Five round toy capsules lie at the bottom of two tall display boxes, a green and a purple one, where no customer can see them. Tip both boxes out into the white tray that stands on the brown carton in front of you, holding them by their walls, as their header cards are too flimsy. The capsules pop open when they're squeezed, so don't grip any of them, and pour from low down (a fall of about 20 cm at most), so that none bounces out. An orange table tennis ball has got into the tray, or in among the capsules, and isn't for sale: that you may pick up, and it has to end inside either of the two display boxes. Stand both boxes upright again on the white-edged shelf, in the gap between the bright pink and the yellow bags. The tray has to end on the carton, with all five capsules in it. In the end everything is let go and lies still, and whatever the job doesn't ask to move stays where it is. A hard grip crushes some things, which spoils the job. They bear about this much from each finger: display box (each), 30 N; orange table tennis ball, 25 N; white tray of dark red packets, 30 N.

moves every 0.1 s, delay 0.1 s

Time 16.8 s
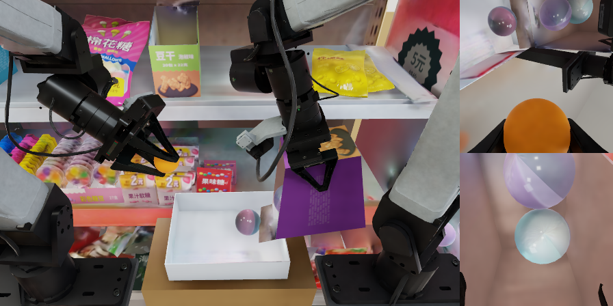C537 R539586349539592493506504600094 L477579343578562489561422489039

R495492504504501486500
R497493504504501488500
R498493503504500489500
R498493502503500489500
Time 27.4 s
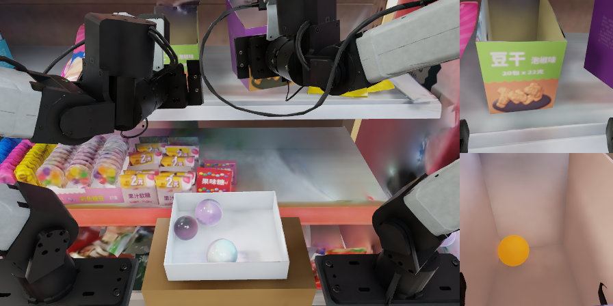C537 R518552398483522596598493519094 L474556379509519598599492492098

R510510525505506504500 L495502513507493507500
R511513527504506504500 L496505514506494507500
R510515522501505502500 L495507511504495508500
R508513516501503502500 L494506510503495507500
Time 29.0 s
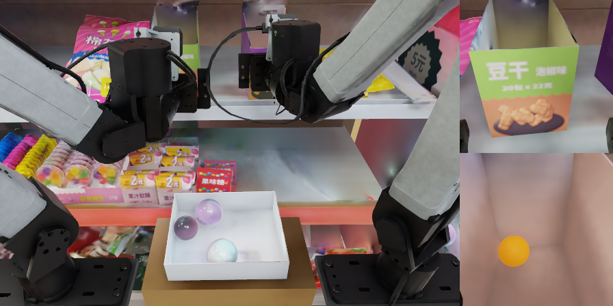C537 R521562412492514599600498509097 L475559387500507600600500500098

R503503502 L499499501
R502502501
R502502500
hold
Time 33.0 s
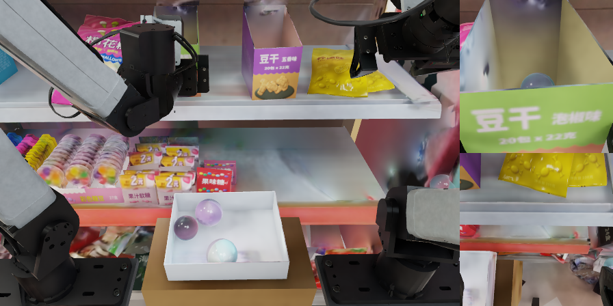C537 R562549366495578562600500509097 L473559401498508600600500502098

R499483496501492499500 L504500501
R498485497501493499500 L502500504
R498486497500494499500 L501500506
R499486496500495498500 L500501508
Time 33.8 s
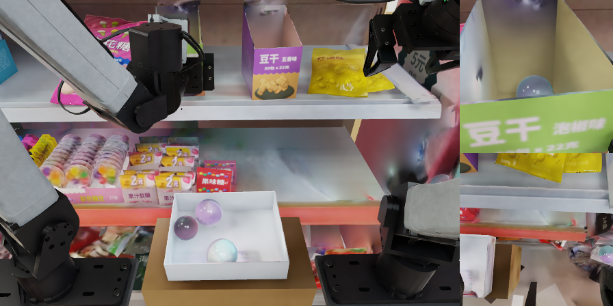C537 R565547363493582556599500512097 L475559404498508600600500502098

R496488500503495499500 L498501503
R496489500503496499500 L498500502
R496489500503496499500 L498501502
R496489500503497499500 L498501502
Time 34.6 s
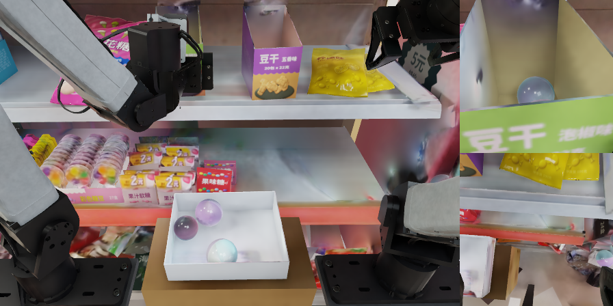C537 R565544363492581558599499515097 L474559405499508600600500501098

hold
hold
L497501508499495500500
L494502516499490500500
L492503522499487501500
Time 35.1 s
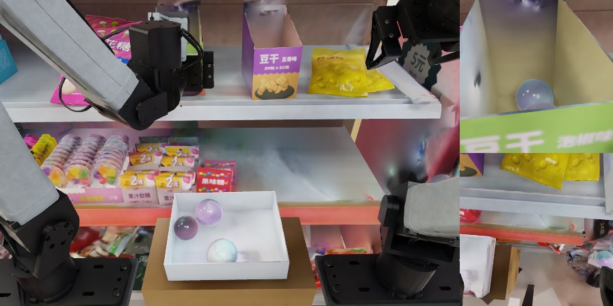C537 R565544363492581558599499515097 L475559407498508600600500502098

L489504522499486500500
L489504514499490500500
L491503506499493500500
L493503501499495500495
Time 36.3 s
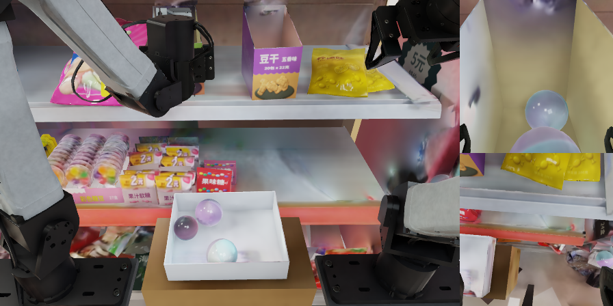C537 R564544363492581558599499515097 L473559414485508599599501515094

L503476476496502499500
L505472465495502498500
L509471459496503496500
L511470457497504493500
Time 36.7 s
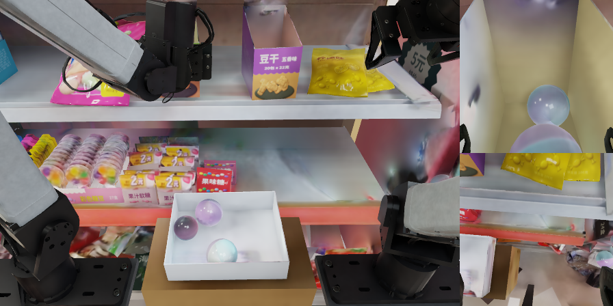C537 R564544363492581558599499515097 L472557406484520597599508515094

L510470457498504492500
L509470457499504491500
L509470458499503491500
L508471471501502490500
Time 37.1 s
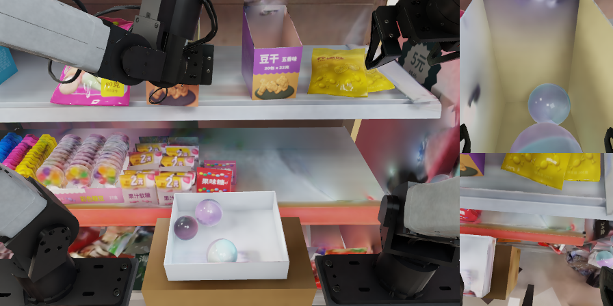C537 R564544363492581558599499515097 L474554391488531594599512509094

L507471471501503490500
L505474466499504492500
L506474458498506493500
L506473472501503490500
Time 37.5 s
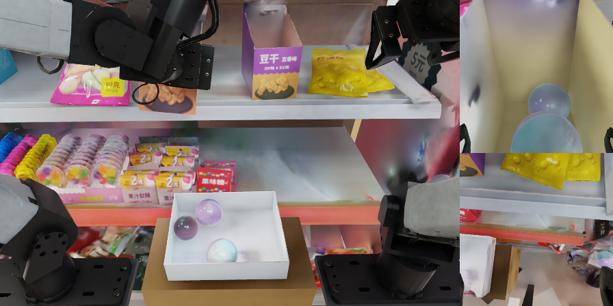C537 R564544363492581558599499515097 L475552379492539592599514503094

L506477472500505491500
L504485466496509495500
L504486468496509495500
L507489473495512495500
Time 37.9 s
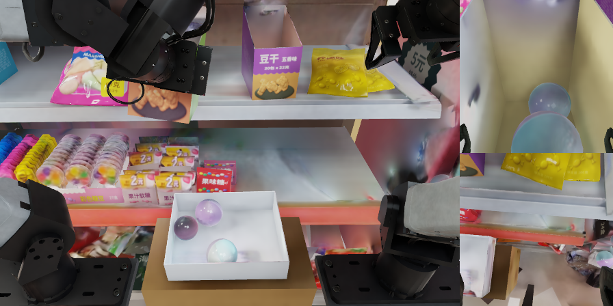C537 R564544363492581558599499515097 L475549368498545589599516494094

L509496474492515498500
L511502474489519501500
L513504477488521501500
L515507480488524502500
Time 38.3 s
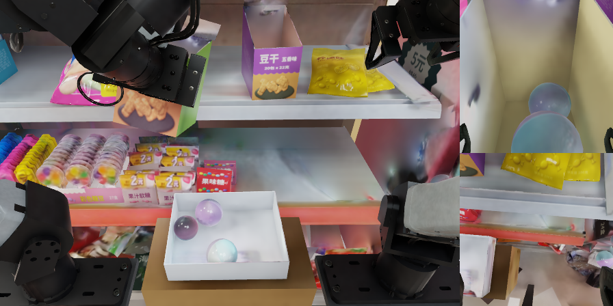C537 R564544363492581558599499515097 L475550361506554584596519481094

L516510480488526504500
L515513480488526506500
L515517480488527507500
L515520480488527506500
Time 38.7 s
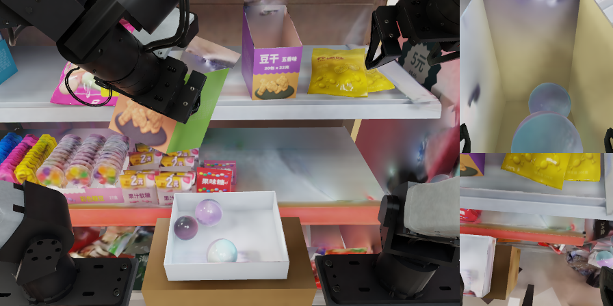C537 R564544363492581558599499515097 L478555356518566573589521459094

L515523479488528507500
L513531476487529507500
L510538474487530508500
L505545475487530508500
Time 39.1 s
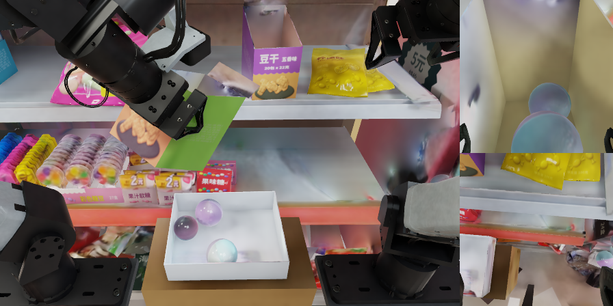C537 R564544363492581558599499515097 L480561352527576559576521438094

L503546476488530507500
L505532481491524503500
L502531484491523503500
L497533487490523504500
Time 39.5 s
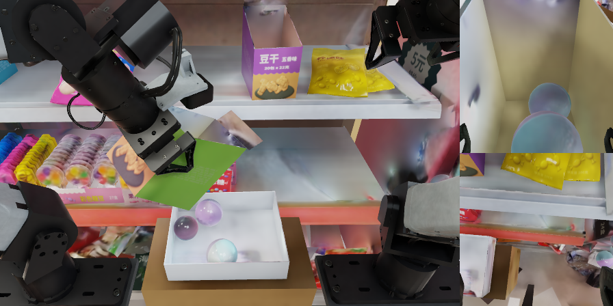C537 R564544363492581558599499515097 L478573348529585543560519422094

L496530488492520503500
L493529489490522505500
L489528492489523506500
L481527494487524510500
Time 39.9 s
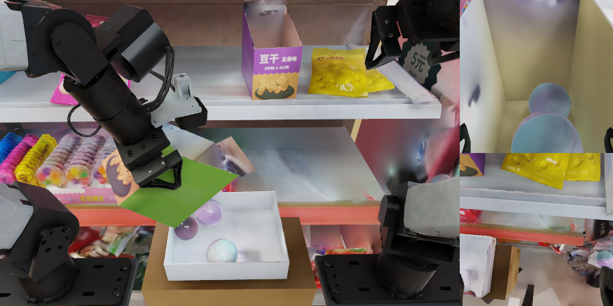C537 R564544363492581558599499515097 L474582348527591531548515414094

L477524493486526511500
L479514497488526511500
L482505503490525509500
L493496508494521510500
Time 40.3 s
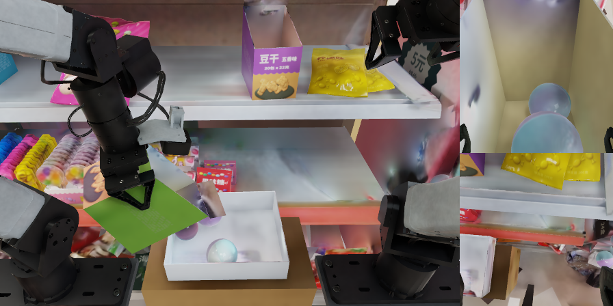C537 R564544363492581558599499515097 L463592346512599506531502405094

L499494510496517512500
L508493507497511516500
L515493506499507518500
L518492506500502519500
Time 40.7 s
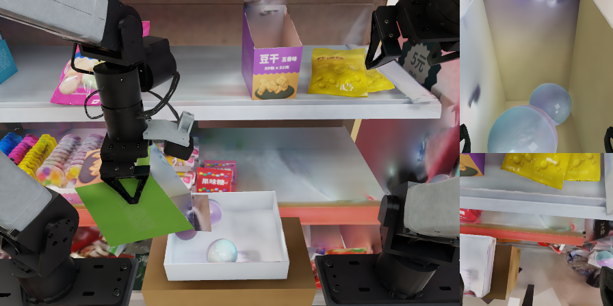C537 R564544363492581558599499515097 L462591348496600496514497401094

L518492506502498519500
L517491505502497517500
L517490505503497516500
L516489505503497514500
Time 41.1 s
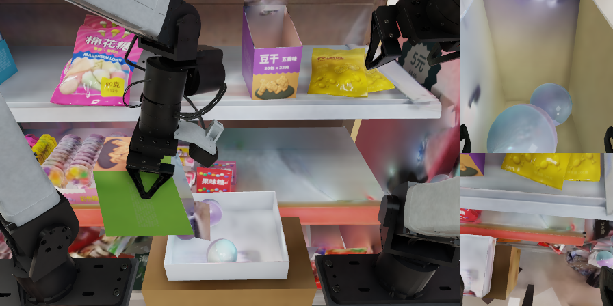C537 R564544363492581558599499515097 L467588349473596493511496401094

L517489504503497514500
L516490503502497513500
L516491503502497512500
L513493502503498508500
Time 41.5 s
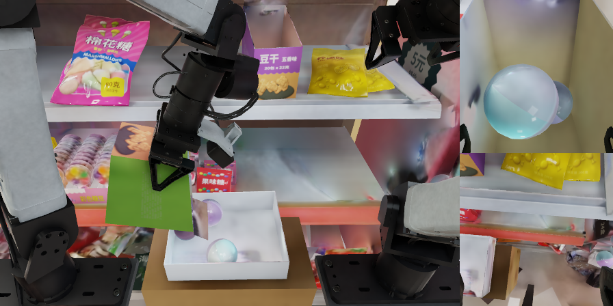C537 R564544363492581558599499515097 L472585350456589492512497401094

L511494501503498505500
L507496499502499503500
L505498498
L504499497
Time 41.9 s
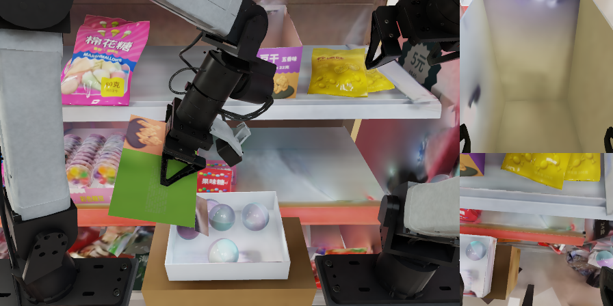C537 R564544363492581558599499515097 L474584351450586493513499401094

L503499496
L504499496
L503499497
L502499498
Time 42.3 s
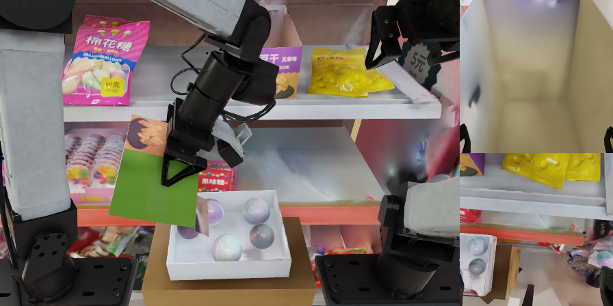C537 R564544363492581558599499515097 L475583351449586493513500401094

L501500498
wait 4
L501498498502499497500
L502496497504498496500
L503491495508496491500
L503487493512494487500
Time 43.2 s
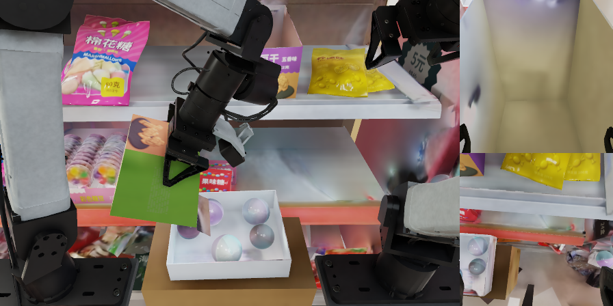C537 R565544363492581558599499515097 L475583351451587495514502401094

L502484490515493485500
L502484489516492485500
L502485488516491485500
L501485489516490484500
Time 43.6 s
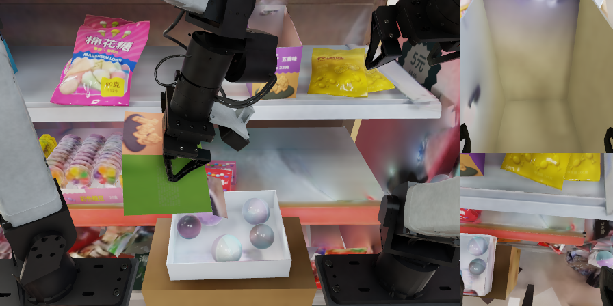C537 R565544363492581558599499515097 L478577348466594508520516403094

L501485491516490484500
L501485492516489484500
L500485494517489484500
L498484497517488485500
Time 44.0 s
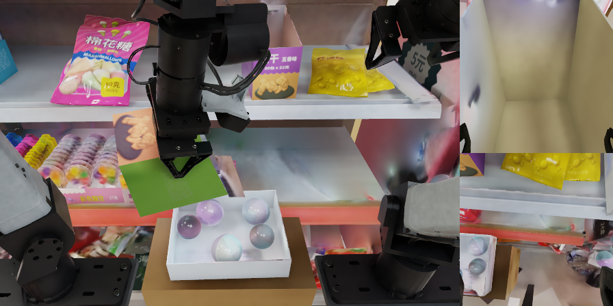C537 R565544363492581558599499515097 L479571344483596522532526409094

L497483501518488485500
L497483504518487485500
L496484509518487485500
L496484512518486485500
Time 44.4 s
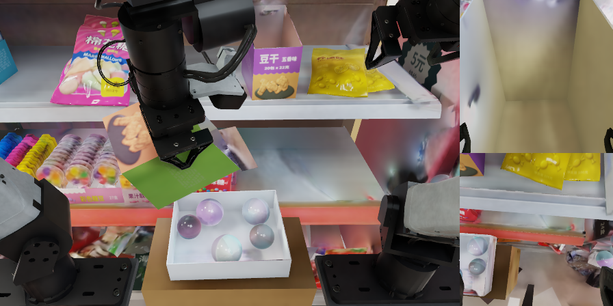C537 R565544363492581558599499515097 L481564343498593537546534418094

L495483516519486486500
L494483519519485486500
L493482522519485486500
L492481523518485487500
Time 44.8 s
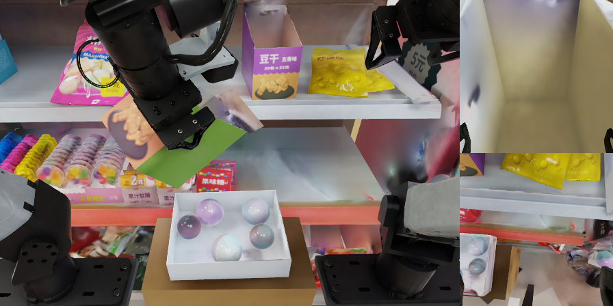C537 R565544363492581558599499515097 L481558346509584553562537431094

L491481525518485487500
L491481526518485487500
L489481528518484488500
L487481530518483488500
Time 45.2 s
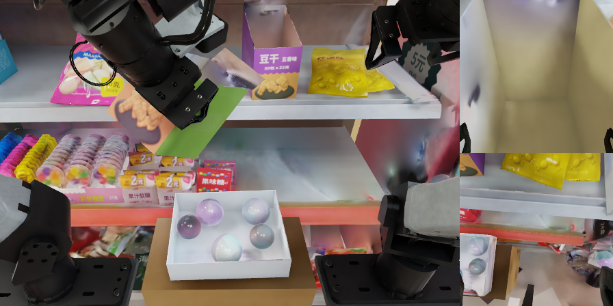C537 R565544363492581558599499515097 L482551352517571568576535445094

L486482532517483488500
L485483533517483489500
L485486536517483490500
L485490538516484491500
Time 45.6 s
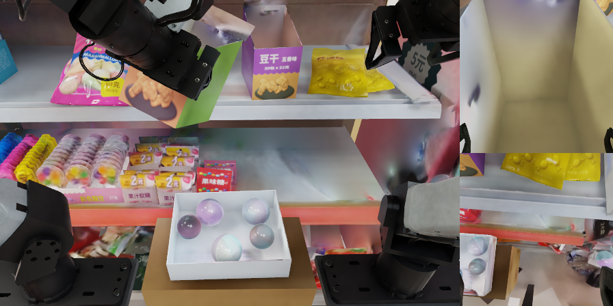C537 R565544363492581558599499515097 L482544362518554582589526463094

L484498541515484493500
L485504543514485495500
L487510532509489500500
L488516532506490502500
